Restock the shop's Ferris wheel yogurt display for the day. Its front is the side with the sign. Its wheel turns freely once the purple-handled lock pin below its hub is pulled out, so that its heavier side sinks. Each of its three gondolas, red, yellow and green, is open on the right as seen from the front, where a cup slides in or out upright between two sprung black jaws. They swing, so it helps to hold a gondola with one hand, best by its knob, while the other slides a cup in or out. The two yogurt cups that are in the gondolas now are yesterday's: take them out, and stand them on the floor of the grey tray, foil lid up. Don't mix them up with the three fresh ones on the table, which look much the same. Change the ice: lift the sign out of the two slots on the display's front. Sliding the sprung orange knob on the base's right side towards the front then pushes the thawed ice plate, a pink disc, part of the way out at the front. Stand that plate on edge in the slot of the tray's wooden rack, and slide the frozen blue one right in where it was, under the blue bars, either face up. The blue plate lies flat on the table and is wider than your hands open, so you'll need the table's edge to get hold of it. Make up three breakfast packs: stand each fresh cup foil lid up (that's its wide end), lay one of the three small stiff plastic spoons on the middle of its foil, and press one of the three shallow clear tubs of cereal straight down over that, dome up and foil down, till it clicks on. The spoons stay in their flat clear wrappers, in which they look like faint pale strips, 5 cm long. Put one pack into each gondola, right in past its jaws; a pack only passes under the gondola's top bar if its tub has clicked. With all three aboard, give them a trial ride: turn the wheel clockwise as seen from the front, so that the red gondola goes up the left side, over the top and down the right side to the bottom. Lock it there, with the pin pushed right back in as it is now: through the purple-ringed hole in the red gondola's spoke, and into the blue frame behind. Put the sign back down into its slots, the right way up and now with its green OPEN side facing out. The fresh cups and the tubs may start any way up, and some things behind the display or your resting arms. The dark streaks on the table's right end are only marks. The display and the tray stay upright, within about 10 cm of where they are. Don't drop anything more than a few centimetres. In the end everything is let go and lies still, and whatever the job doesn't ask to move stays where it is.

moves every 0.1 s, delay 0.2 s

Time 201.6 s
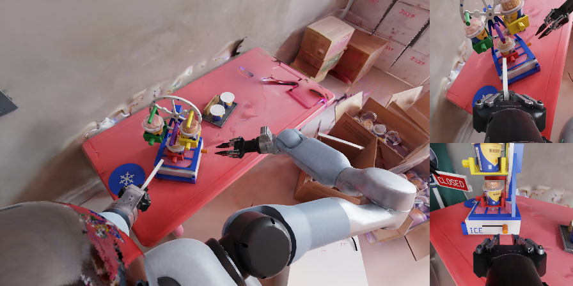C556 R500708376410542514515501599029e601634294 L442679322495573568584540463011e363591251

L499501500500499499490e500500499
L498503501500496497490e500500500
L495506502501492494490e500500501
L492508505501488492490e501500502
L488511505501485490490e501500502
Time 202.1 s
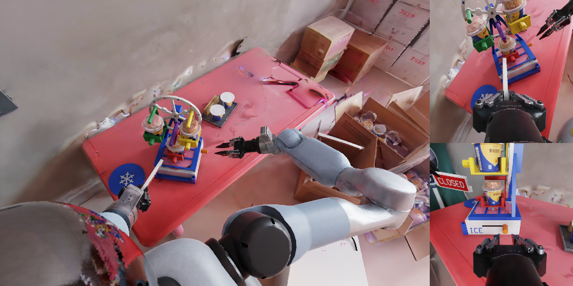C556 R500708376410542514515501599029e601634294 L442679322496573568587537466011e363591251

L485512507502483489490e501500502
L480514506502481489490e502500502
L476514506502479489490e502500503
L473514504502478490490e502500503
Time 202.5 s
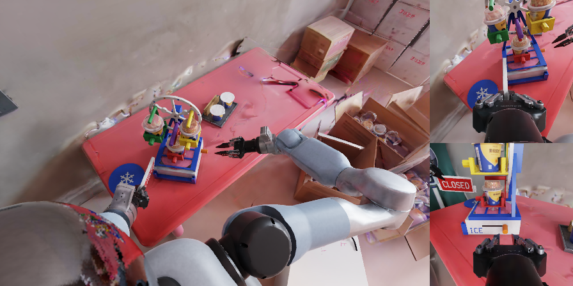C556 R500708376410542514515501599029e601634294 L437684325492572568597523487011e364591252

L471513503503479491490e502500503
L472512502503480492490e502500503
L472511500502481494490e502500503
L476509500502484496490e502501503
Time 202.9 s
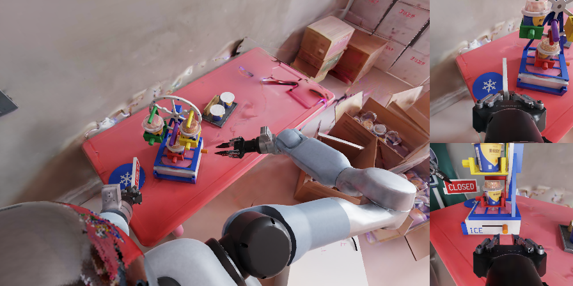C556 R500708376410542514515501599029e601634294 L427689326482572568598507518011e364591253

L481507500502488497490e501501502
L488505499501493498490e500500500
L494502500e500499499
L497500500
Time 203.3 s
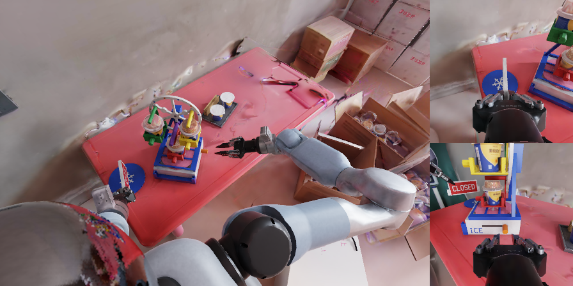C556 R500708376410542514515501599029e601634294 L419692326474571565593500537011e365591254

L498499501
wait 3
R495503501
R489505501
R485506501
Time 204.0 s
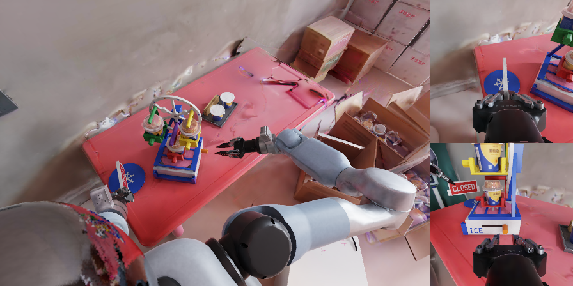C556 R500708376410542514515501599029e600634295 L418692326473571565592500539011e365591254

R485505501
R486504501
R486504501
R486505501
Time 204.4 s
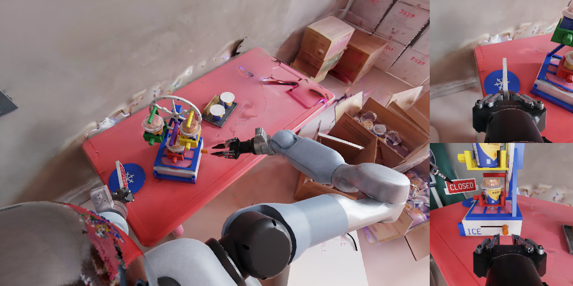C556 R495711377410542514516501599029e599634298 L418692326473571565592500539011e365591254

R485505501
R485505501
R487504501
R491502494
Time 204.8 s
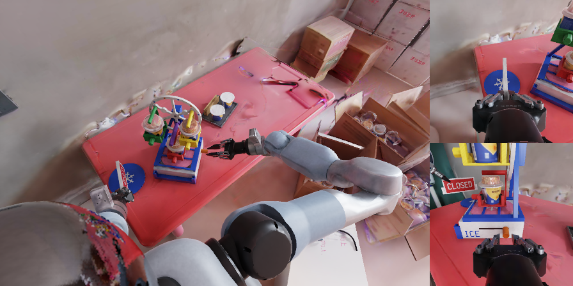C556 R490713378410542514516501599029e598633302 L418692326473571565592500539011e365591254

R495500488
R497500484
R497500483
R496500483
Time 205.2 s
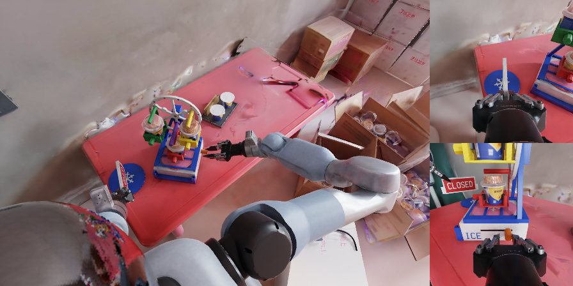C556 R487714375410542514516501599029e598634303 L418692326473571565592500539011e365591254

R496500483
R496500483
R496500482
R496500482
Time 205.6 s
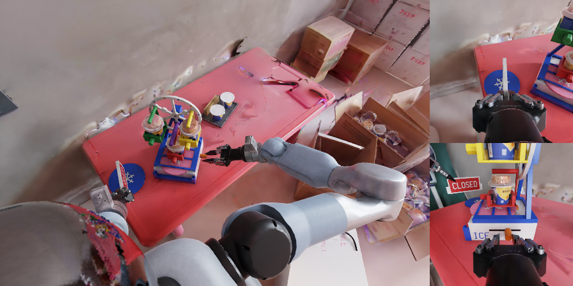C556 R486714370410542514516501599030e599634298 L418692326473571565592500539011e365591254

R497500482
R497500482
R497500484
R497500489
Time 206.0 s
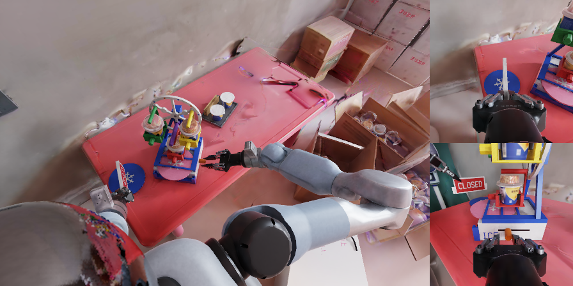C556 R485714364410542514516501599030e601634294 L418692326473571565592500539011e365591254

R498500495
R509488499
R519476501
R513480499495502504494
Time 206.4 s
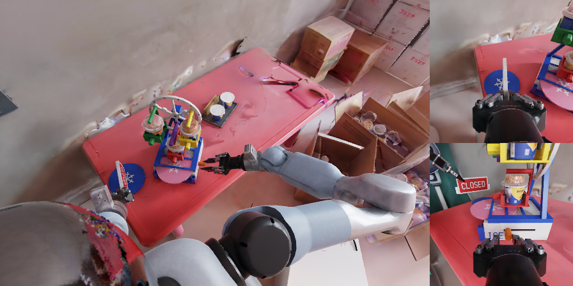C556 R486713361410542514516501599030e601634291 L418692326473571565592500539011e365591254

R502489494488504509494
R499496491485504510495
R500497493485505509500
R500496493485505509500
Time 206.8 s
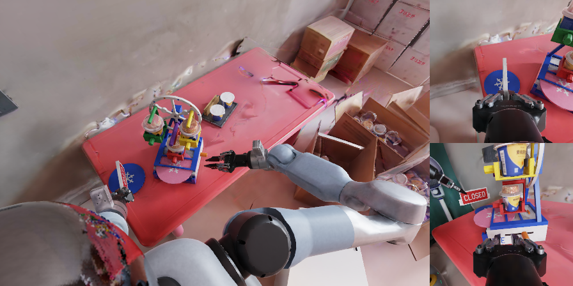C556 R489706359407536512518514597025e603634286 L418692326473571565592500539011e365591254

R499496491485505510500
R499496492486505510500
R499496492486505510500
R499495492485505510500
